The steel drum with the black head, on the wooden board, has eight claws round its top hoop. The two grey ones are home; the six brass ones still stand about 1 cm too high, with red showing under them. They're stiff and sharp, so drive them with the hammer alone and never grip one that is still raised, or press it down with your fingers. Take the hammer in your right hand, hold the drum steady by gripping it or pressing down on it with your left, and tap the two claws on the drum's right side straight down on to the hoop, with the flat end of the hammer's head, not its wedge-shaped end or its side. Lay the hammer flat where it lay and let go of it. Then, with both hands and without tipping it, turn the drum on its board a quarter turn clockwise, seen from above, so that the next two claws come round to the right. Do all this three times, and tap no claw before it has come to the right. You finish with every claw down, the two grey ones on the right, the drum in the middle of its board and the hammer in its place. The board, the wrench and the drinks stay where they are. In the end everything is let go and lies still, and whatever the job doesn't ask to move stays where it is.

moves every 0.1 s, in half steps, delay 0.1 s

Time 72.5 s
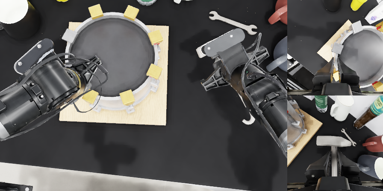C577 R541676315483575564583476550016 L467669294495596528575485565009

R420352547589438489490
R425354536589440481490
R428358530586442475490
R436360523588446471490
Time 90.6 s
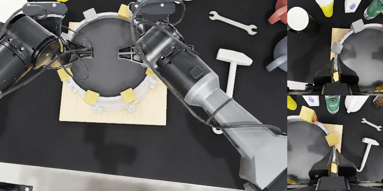C577 R505670311499594533600502497008 L458669309500597526600501496007

R503486462503548510494 L509488541506548502494
R499486462503548512494 L514488543506548500494
R497486462503548516494 L516488543506550500494
R493486462503548518494 L518488543508550499494
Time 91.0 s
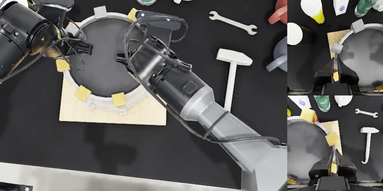C577 R504670306503594534597505476008 L459669314507597525597500474007

R491486465502548520494 L520488543508550499494
R485484465502548522494 L520488543510550499494
R483484465500548524494 L522488542510552499494
R477484466498548526493 L523488540510552499494
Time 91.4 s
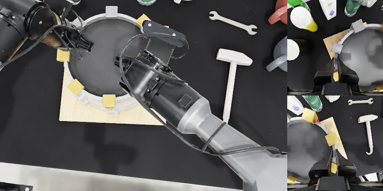C577 R503670301506594534589511457008 L461669319513596523589499454007

R475484468496548528493 L525488540510552499494
R475484470496546528493 L527488536510552499494
R473484470494544531493 L529490532510550499494
R474484474494538529493 L526490526510544499494
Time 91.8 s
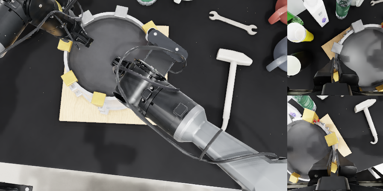C577 R501669298505594533578517440009 L463669324519596521577499436007

R476484478494534527493 L524490522510540499494
R481488484494528521492 L518494519508532499494
R483492487495524518492 L515498515506526500494
R485492491495518514492 L511498511506520500494
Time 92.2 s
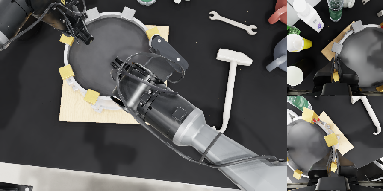C577 R499669296503595531570521432009 L465669326522596519569499428007

R487492493497514512492 L509498509506516500494
R489492493497512512492 L509498507506514500494
R489492493497512512492 L509498507506514500494
R490492495497512512523 L509498507506514500525
R490492495497512512523 L507498507506514500525
